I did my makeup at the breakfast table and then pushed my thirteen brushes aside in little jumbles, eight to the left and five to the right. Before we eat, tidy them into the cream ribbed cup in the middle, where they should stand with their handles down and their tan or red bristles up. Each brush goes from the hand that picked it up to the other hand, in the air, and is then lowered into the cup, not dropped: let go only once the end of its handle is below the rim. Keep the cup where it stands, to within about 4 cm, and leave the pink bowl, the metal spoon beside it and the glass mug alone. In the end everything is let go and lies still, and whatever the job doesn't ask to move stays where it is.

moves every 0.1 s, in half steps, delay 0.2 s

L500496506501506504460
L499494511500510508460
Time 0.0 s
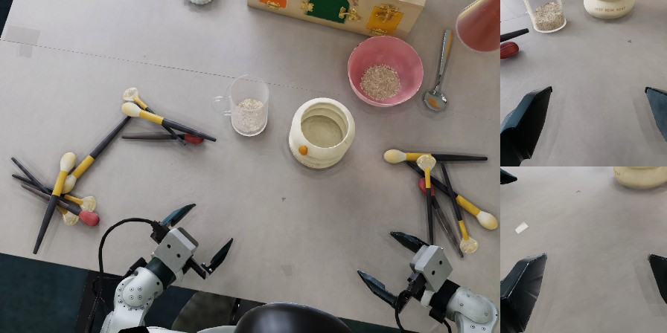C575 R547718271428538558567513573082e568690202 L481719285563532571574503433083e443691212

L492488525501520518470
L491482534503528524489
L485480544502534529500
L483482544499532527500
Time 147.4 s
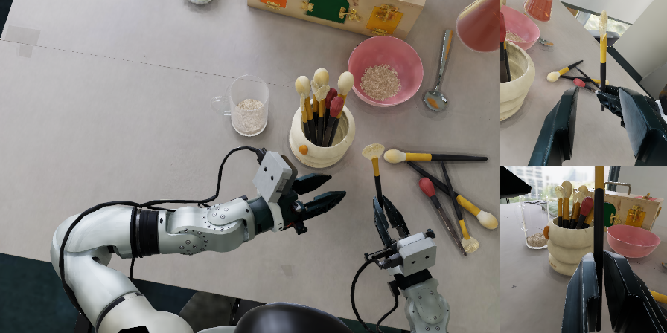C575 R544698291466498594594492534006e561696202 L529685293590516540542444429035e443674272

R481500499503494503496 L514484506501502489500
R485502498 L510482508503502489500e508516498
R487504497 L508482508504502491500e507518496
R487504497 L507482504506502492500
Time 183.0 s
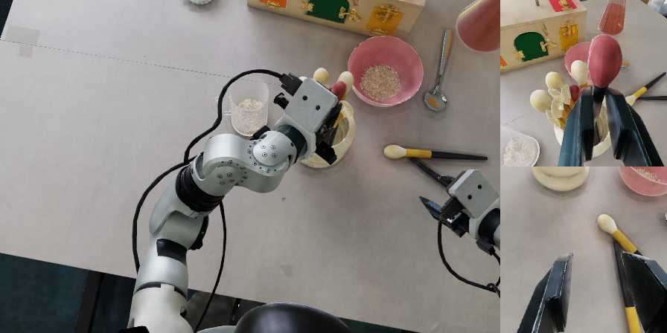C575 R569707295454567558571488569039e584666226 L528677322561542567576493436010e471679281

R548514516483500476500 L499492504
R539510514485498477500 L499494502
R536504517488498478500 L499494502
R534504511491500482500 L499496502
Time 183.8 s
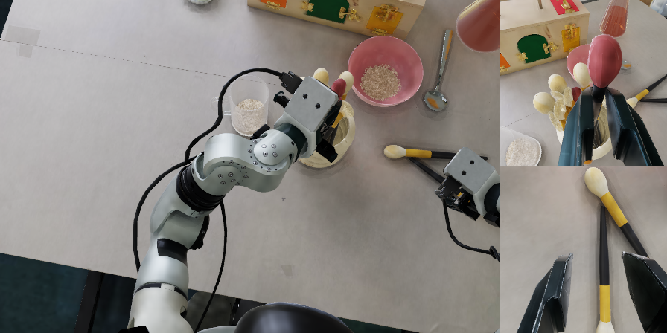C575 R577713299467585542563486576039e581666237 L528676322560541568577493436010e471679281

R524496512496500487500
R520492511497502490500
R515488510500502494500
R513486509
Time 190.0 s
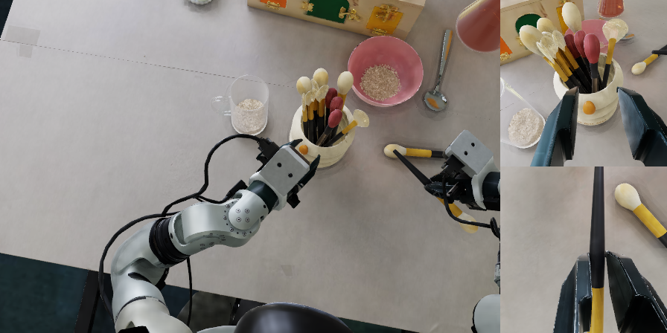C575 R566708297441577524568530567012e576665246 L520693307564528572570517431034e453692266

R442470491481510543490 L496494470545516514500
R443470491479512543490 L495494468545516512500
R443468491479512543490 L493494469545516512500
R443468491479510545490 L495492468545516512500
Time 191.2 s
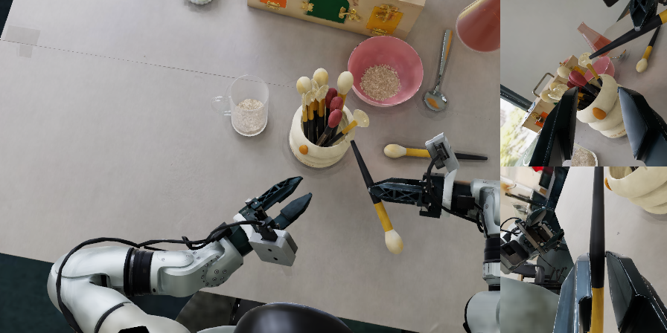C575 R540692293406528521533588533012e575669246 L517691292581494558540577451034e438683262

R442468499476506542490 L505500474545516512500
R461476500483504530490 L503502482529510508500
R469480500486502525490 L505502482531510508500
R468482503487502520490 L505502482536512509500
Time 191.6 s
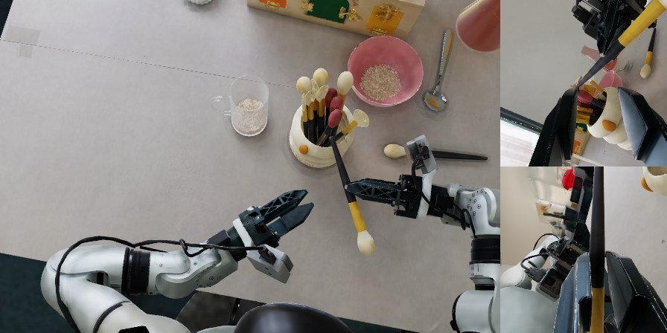C575 R531688293403509522513597519012e573673247 L519690288587486547531590469034e437681263

R473490501488502518490 L505502486529510508500
R487492499493500512490 L506504484529512508500
R496496499e502492501 L507504481534512509500
R496498499e504492501 L506504486529510508500
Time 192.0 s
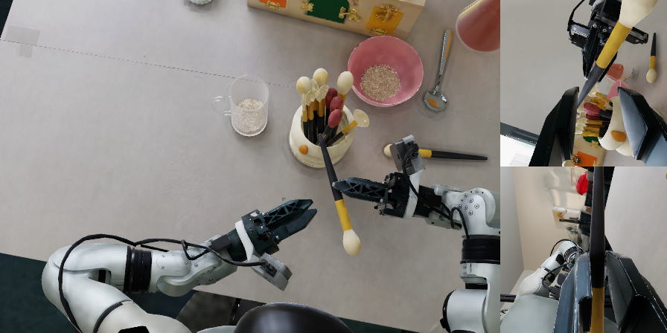C575 R528686294403503523506599513012e572675247 L520690285590483539526595481034e438681263

R494498500 L505506488527508507500
R494498500 L507504488524508506500e503508497
L508506485527508507500e503508497
L506504490521506507500
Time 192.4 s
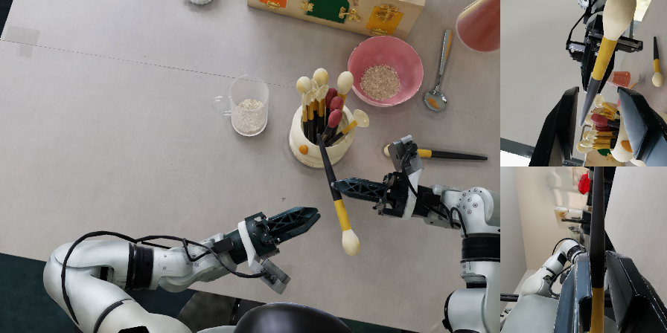C575 R527686294402502522505599513012e572674247 L522690283593480530522597496034e438681264

L506506492522506506500
L508506490522506506500
L506506492520504505500
L503506497511502503500
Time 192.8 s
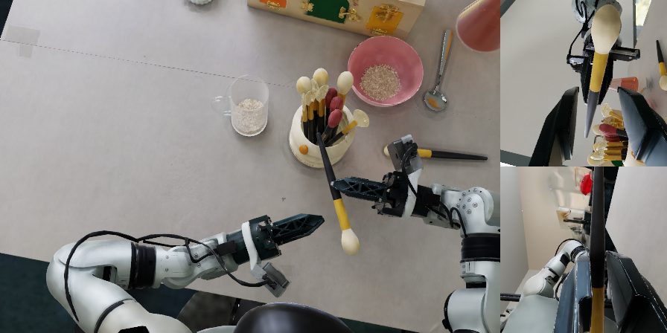C575 R527685294402501522504599513012e572674247 L523690281595479523520598507034e439682264

L500506500507500502500
L498504501
hold
hold
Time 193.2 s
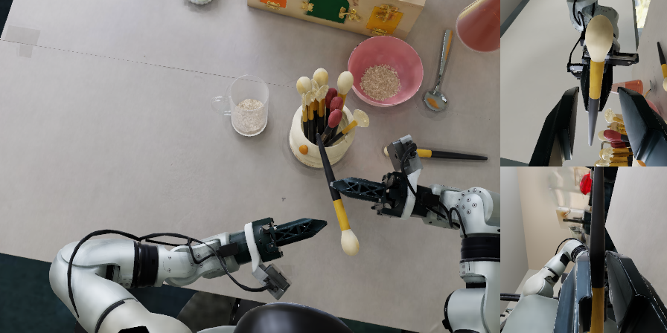C575 R527686294402501522504599513012e572674247 L524691280596479520519598511034e440682265

hold
hold
hold
L501502502
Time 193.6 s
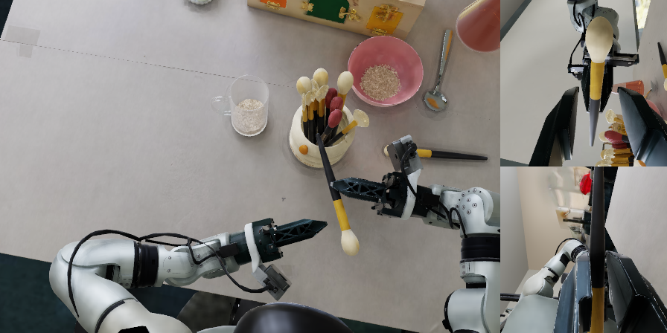C575 R527686294402501522504599513012e572674247 L524691280596479520519597512034e440682265

L504500501
L519498501501502502500
L534494501
L537492504
L534494509
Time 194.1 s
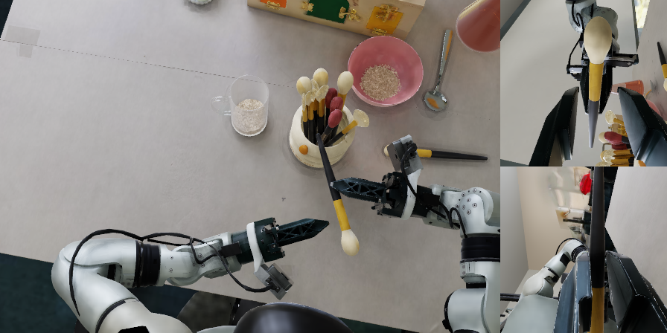C575 R527686294402501522504599513012e572674247 L526690280596480519518598512034e441683265

L527496509
L521496509
L512496507
L507496504
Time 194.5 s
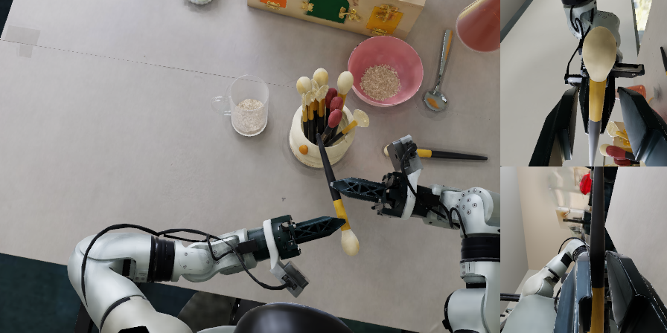C575 R527686294402501522504599513012e572674247 L531690281596480519518598513034e445685267

L505494503499500498466
L503494503499500498466
L503494503499500498480
L503496503500500500488
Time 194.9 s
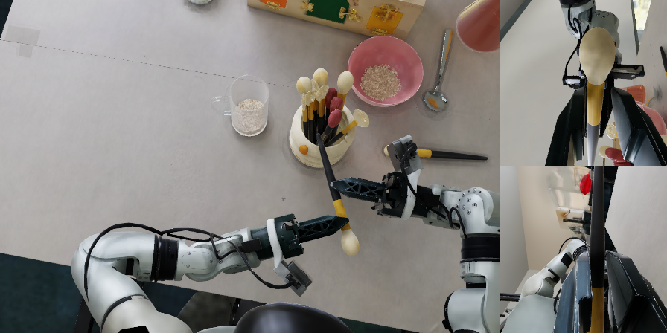C575 R527686294403502522505599513012e572674247 L532690281596480519518598513013e446686268

L502498501498500501488
L502498501498500501488
R500498500500500500529
R499498498500500500529
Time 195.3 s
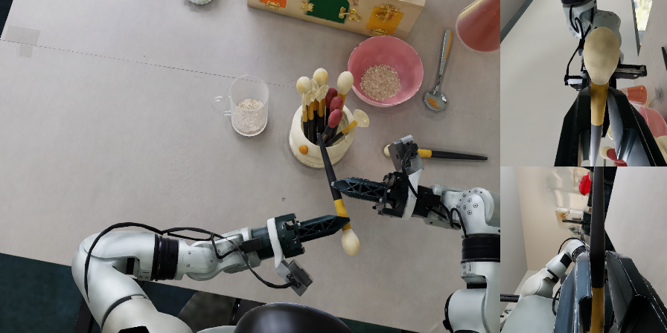C575 R527686294403502523504599513015e572674247 L532690281596480519518598512013e446686268

R504498499500500500521
R510502499
R522502498
R532506495
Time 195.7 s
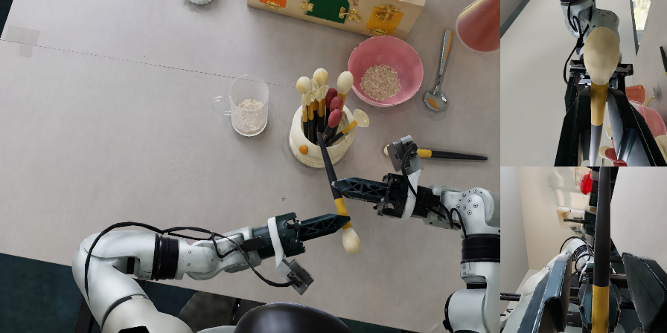C575 R527685293402500522502599513039e572674247 L532690281596481519517598512013e446685268

R540504495502500493500 L499496498
R543506497506500490500 L500494500499498496490
R542512503512500476500 L496480501489492491490
R537518506516498467500 L493468504481488484490
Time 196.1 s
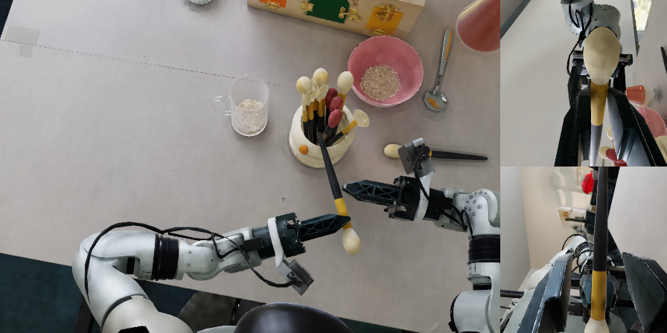C575 R533685292402500521503599514039e574672247 L532689281596480519518598512013e446686268

R534522509520496459500 L489458507470486481490
R534524509521496457500 L489456513464488481490
R536526509521494455500 L486458518457492481490
R536526509521492455500 L487460520455494481490
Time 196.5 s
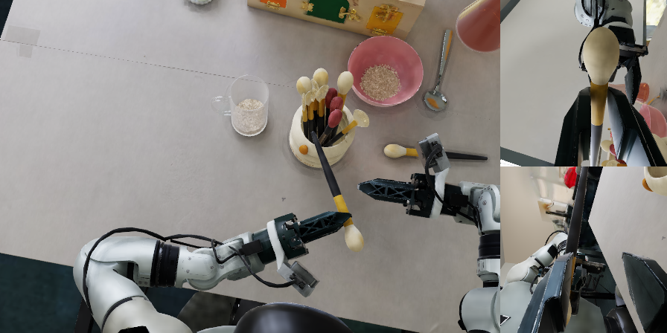C575 R538688293404518520522594525039e574667247 L531682282592473530528596500013e446687266

R538528508523490454500 L488464524454498484490
R540528510523490454500 L489468528455500486490
R542528509521488455500 L490472530453502488490e500508492
R542528509520488453500 L490476530452502491490e502510491
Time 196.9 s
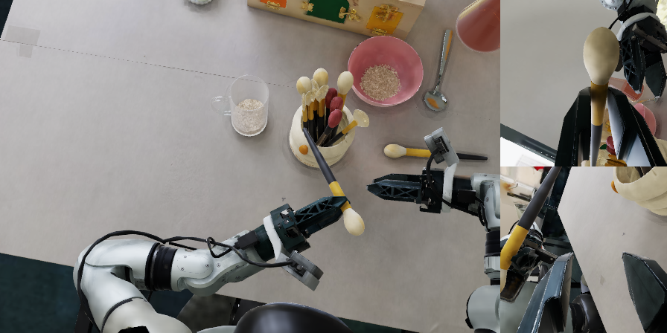C575 R543692294410539518543582538039e575664248 L529675287587473540539589476013e446688265

R546530508520488453500 L490474532452502491490
R546530508520486453500 L491476536454502490490
R546528510521484455500 L492480538452504492490
R548528509521482455500 L492482539452504492490
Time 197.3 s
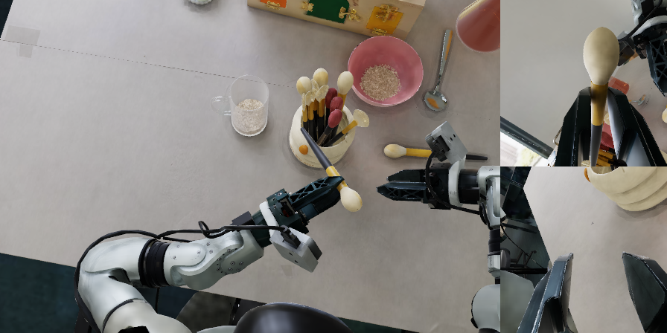C575 R548697295420557516556565551039e575662248 L528670292586479546544575451013e447689265

R549526511521482455500e501480502 L491484542452502492490
R549526511521480455500e501480502 L491488542452500492490
R549524511519480457500 L492492548451498495490
R546526510520480459500 L491494550451498495490
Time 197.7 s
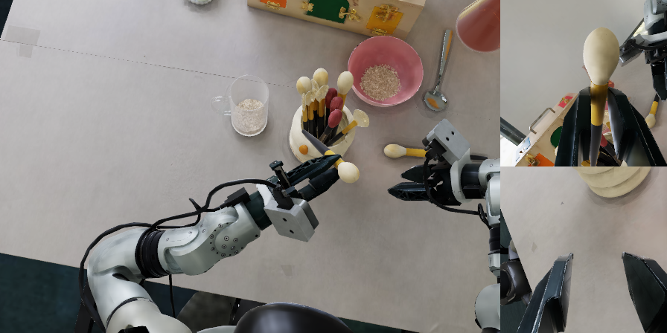C575 R555702296434574515563543565039e575660249 L527666299586487550547556432013e451689267

R549524513521480457500 L492500554451496495490
R547520514521478457500 L492504554450494493490
R548518516521476457500 L495506555452492491490
R548514518522476459500 L495508555452490491490
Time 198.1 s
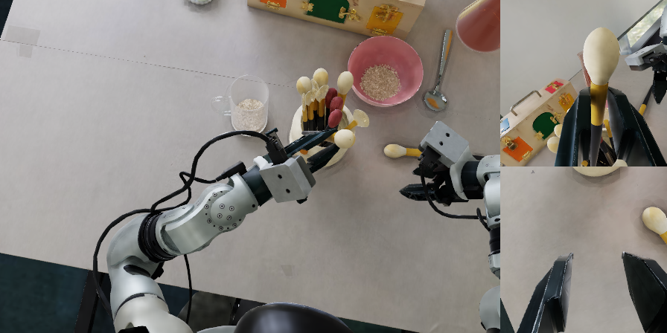C575 R561707297449585516560522577039e575659248 L526664307585497553551533421013e457689271

R547512518522476459500 L496512559455486488490
R547510518524476458500 L497514557456484485490
R545508521524476458500 L499518556464480481490
R541506522524476458500 L502518553469478479490
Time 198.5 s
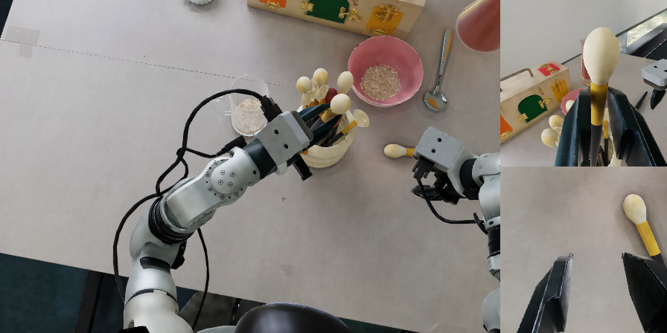C575 R568711299468593520548498587039e576658248 L525665317580506560560503420013e465688274

R541506522522476459500 L504514538481482484490
R541504522522476459500 L501506527489488491490
R540500524522478461500 L499500513497494497490
R537498523521480463500 L503500503
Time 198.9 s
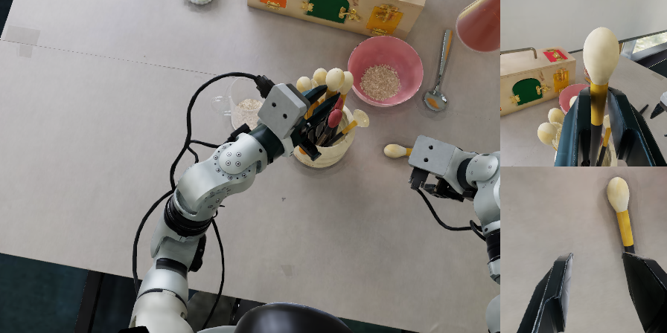C575 R572713302483595526534481592039e577658247 L526667323574507567567488427013e470690273

R532496518517484470500 L506498498
R528494517514488475500 L506498498
R528492517514488475500 L506498498
R528492517514488475500 L506498498
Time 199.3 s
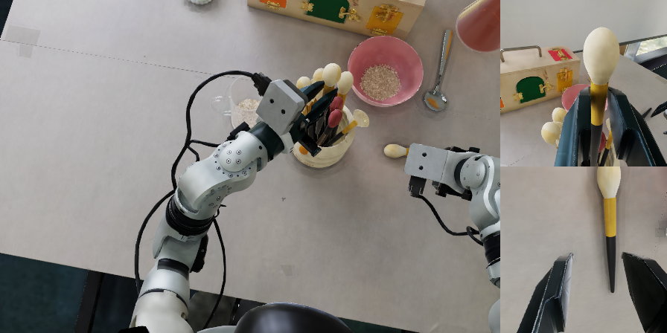C575 R576714304495594534520468593039e577658246 L525667324573507568568487428013e470690273

R523490516513490478500 L504498499
R523490514511492480500
R523490514510494483500
R522490511509496487500
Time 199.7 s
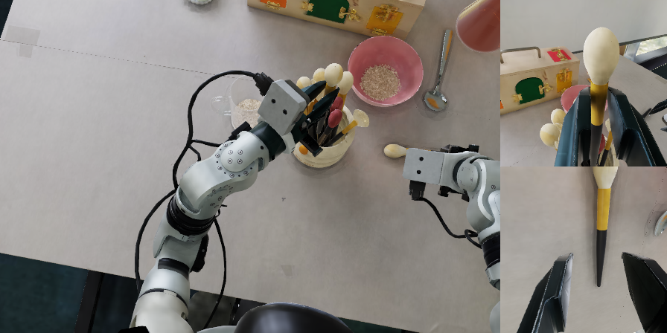C575 R578714306502592539510462592039e577658246 L526667324573507568568488428013e471690273

R517488510506498490500
R513490509504500493500
R514490506505502495500
R512492505505502495500
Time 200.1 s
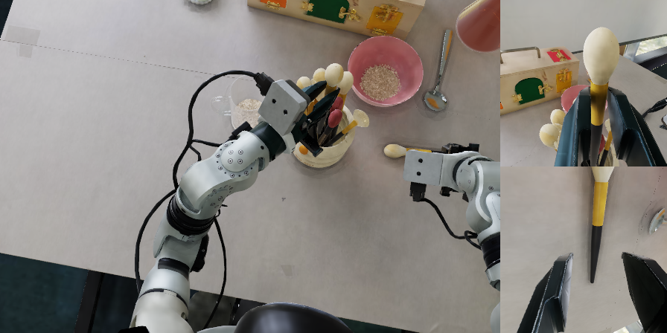C575 R579714307504591540507459591039e577658246 L526667324573507568568488428013e471690273

R512490505505500495500
R512492505
R507494504
R505496503
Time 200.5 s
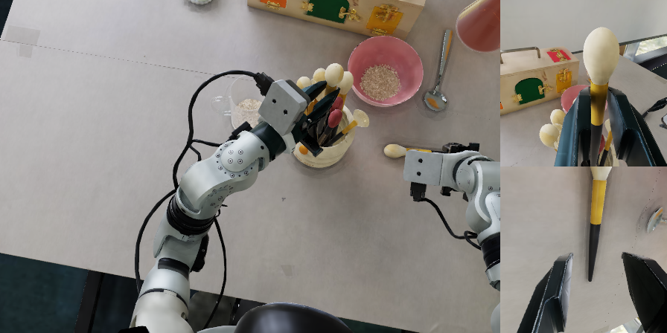C575 R580714307506591541506458591039e577657246 L526667324573507568568488428013e471690274

hold
hold
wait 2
R501502502501500502490 L500510500
R501504502501500502490 L499518498
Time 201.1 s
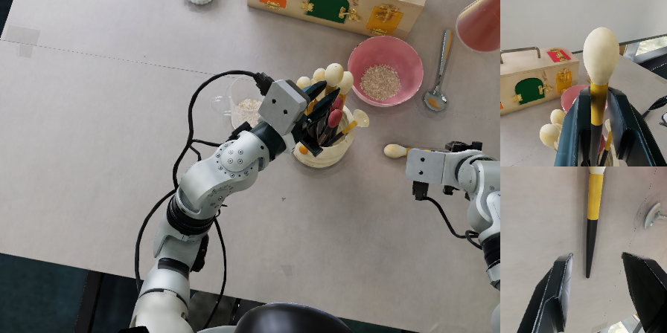C575 R581713308506591542506458590039e577657246 L526667324573507568568488428013e470690273

R503522510501502502494 L499538496
R502544516 L498552492
R505558519 L499558490
R514562519 L501554489
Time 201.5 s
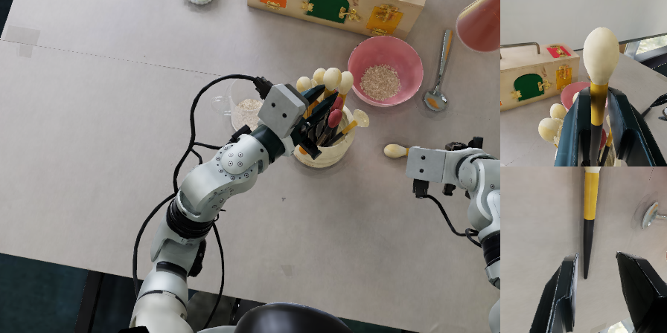C575 R580717311505590543506457590030e575660249 L526675323573508568568487428013e468693270

R516556514 L502552491
R517548510 L500556492
R518532503 L500548494
R514524498 L500540494
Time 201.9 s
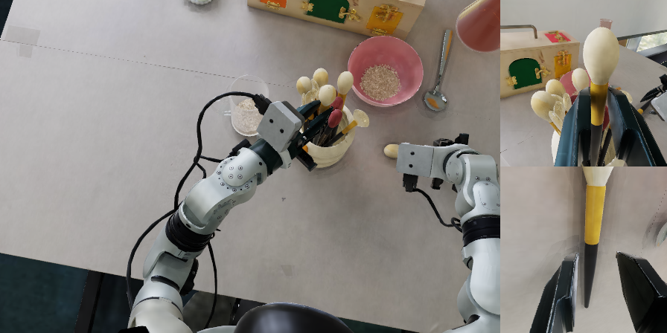C575 R581725314505590543507456590030e570666253 L526683322573507568568487428013e466697265

R513516494 L499526496502500499514
R506514492 L498520494500500500512
R502518491498500499471e499508498 L499512496500500500509
R501522489498498499471 L499508496
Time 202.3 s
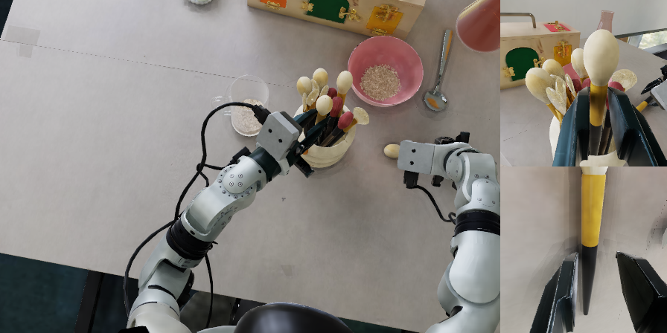C575 R582727316505589545507455589029e566668256 L526688321573506568568488428023e464699262

R500516494498498499486 L499506498
R500514492496500499489 L499506498
R501512489493500498489 L499506498
R497510490494498500489 L499506496
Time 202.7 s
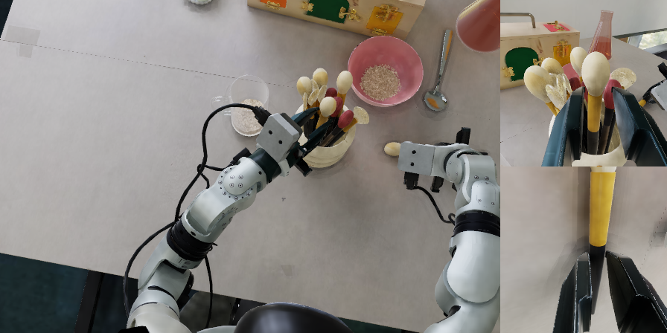C575 R582727316506589546507454589012e566669256 L526689321573506568568489428023e464699261

R499492490494498500490 L499504496
R499474490
R494478493
R489478499
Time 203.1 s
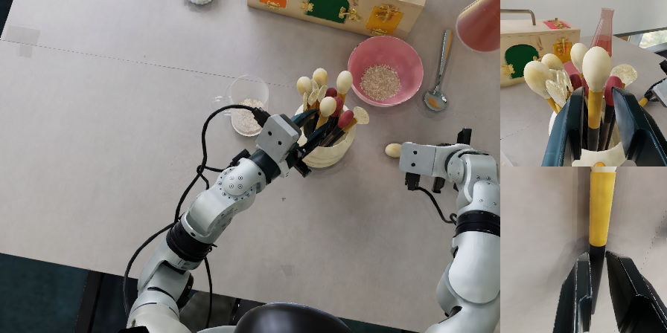C575 R584725314506590544507456589012e567668255 L525689321573506568568488428023e464699261

R493478498
R497474497
R495480497
R493484498
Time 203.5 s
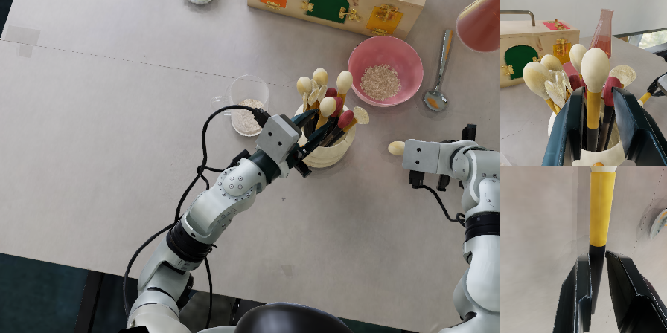C575 R583720314506590544505456590012e570664253 L525689321573506568568488428023e464699261

R495486497
R497488497
R496488499
R496486499
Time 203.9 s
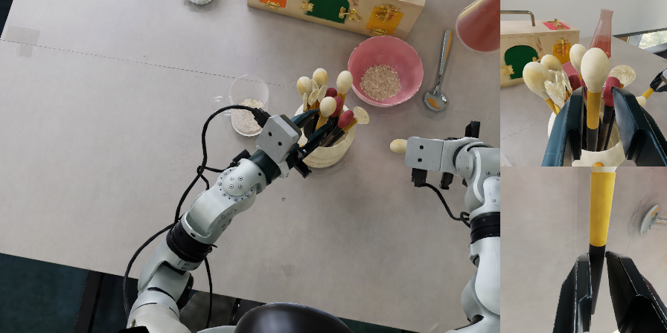C575 R583718314506590543505456590012e571662253 L525689321573506568568488428023e464699261

R498492499
R497498497
hold
R496500499
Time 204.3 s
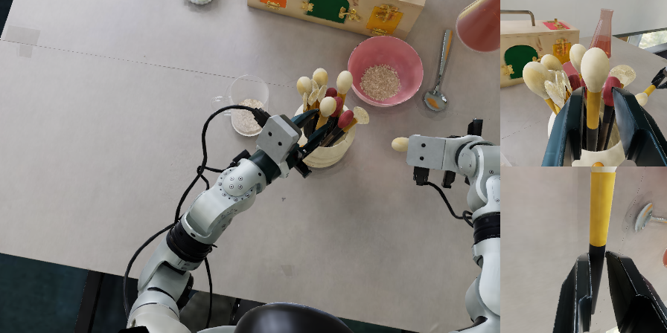C575 R583716314506590543505456590012e572661252 L525689321573506568568488428023e464699261

R498500499
hold
hold
hold
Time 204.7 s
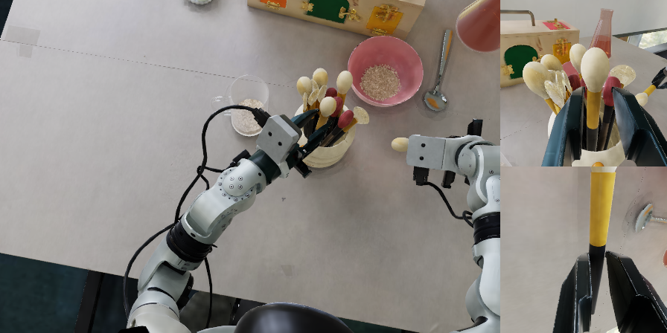C575 R582716314506590543506457590012e572661252 L525689321573506568568488428023e464699261

hold
hold
R491496496502498506490 L492496494
R479490493501498512490 L482492486
R459478486503494526490 L465486470499502498500
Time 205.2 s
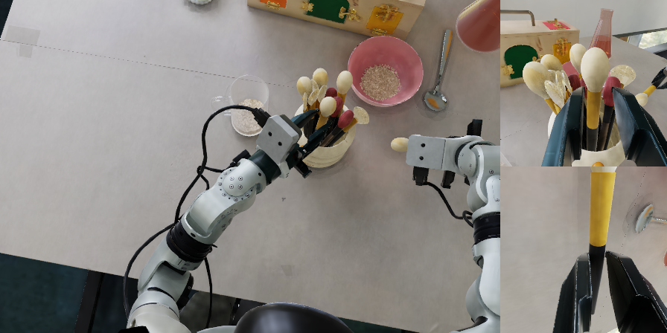C575 R582716314505590543506457590012e573660251 L525689320573506568568488428023e463700260

R443470482502492537490 L453478459
R428466480505492546490 L461478450503512487511
R419470479503494549490 L474480449506522478511
R419470477504498551490 L482488451508528469506
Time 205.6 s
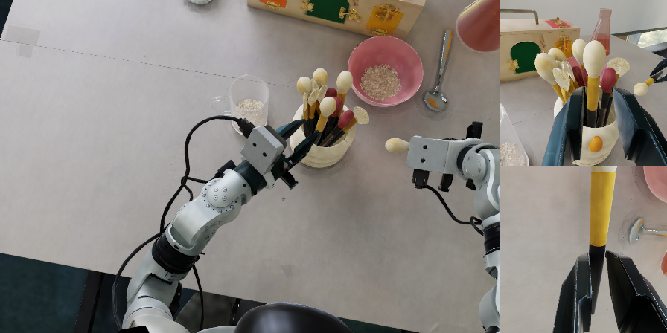C575 R573710311485588545513457589012e576659247 L518688313576504565565485425031e458701254

R417468477504500551490 L485484452511528464500
R417468477505502548490 L481490453511528464500
R414468480507504548490 L477494453511528464500
R436476487505504534490 L483496467509518473500
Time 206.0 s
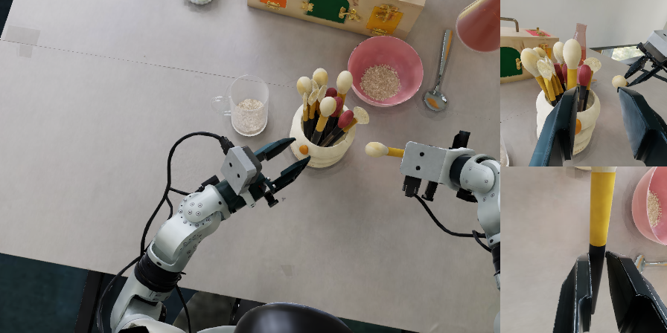C575 R561706307463581546523460589012e579658243 L515687305584488553550478416034e453702247

R438478486504504530490 L485498475507512479500
R432478486504504530490 L485500477505512482500
R425478483503504532490 L483504476503512482500
R421478484502500531490 L487504485501508487500
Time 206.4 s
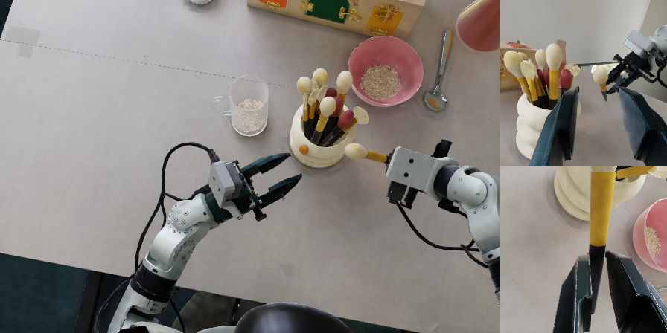C575 R549702304450572548533464587012e581658239 L513687300586474543538476411034e453703242

R423478486501498527490 L492502492500502494500
R427480485503496524490 L495500497
R438482486501496520490e498520501 L495502497
R452484491500498516490e497520503 L497500497
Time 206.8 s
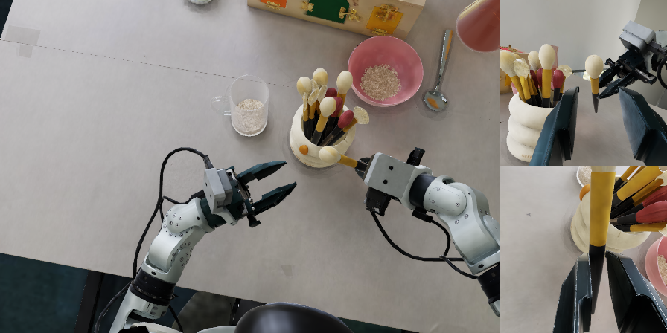C575 R535698301438562548537470588012e581660239 L511688298586469541534475409034e452703240

R459484495501498512490
R468484496503498510490
R472490495501498510490
R476490496502498508490
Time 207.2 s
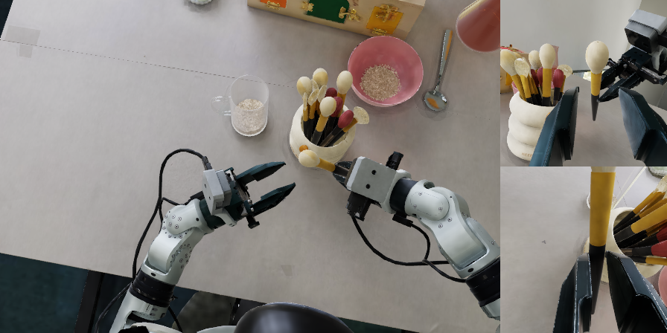C575 R528697300433558547538472588012e580662240 L511688298586469541534475409034e452703239

R481492497502498508490
R482492497502498506490
R481492497500498508490
R482494497500498506490
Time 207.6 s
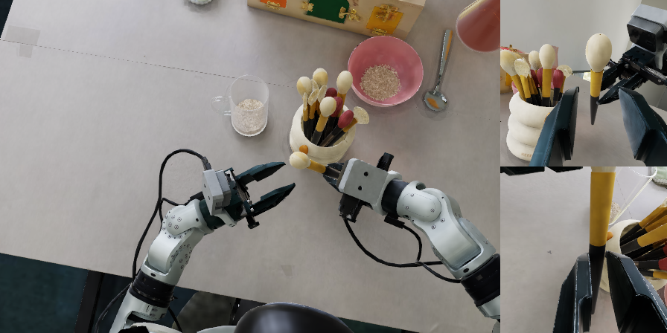C575 R525696299431556546537473589012e580662240 L511687298586469541534475409034e452703239

R487492499
R492494500
R494494502
R494492502
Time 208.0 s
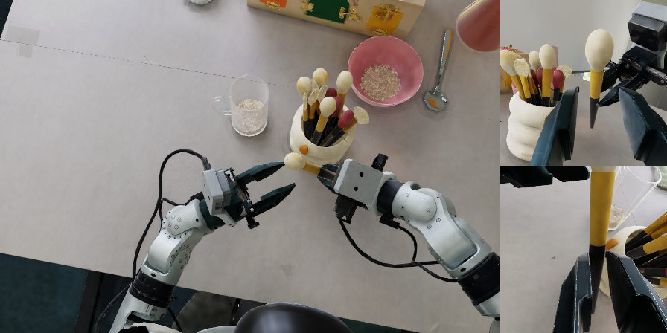C575 R523696299430556545537475589012e580663241 L511687298586469541534475409034e452703239

R496492501
R496492501
R496494501
hold
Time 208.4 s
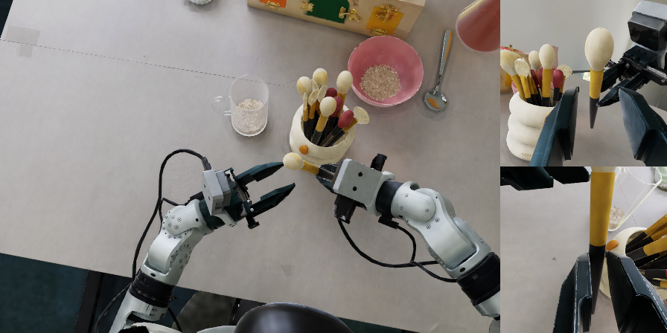C575 R523695299429555545537474589012e580663241 L511687298586469541534475409034e452703239

hold
hold
hold
hold
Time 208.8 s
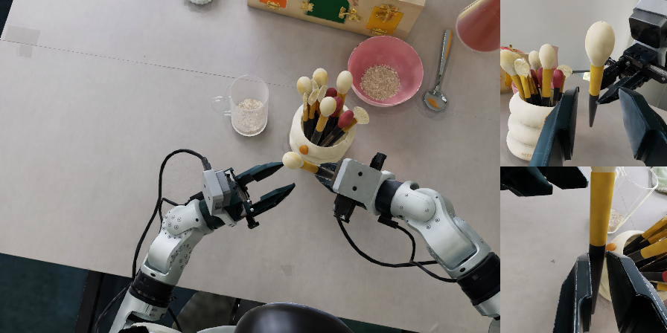C575 R523695299429554545537474589012e580663241 L511687298586469541534475409034e453703239

hold
L502500501499500498500
L505500503
L519496509501500496500
L531492514502500493500
L536490517
L535494515
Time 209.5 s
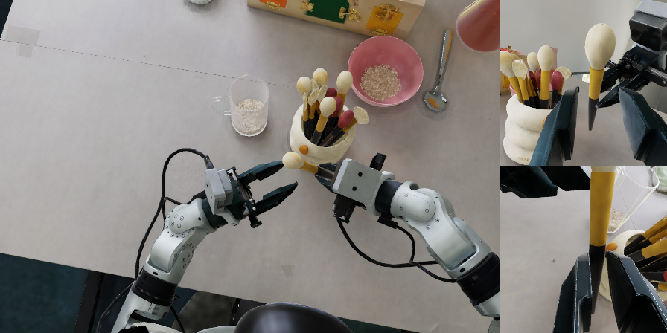C575 R523695299429554545537474589012e580663241 L513686299585466540533474409034e454704241

L528494511
L524498510
L516500506
L511500503
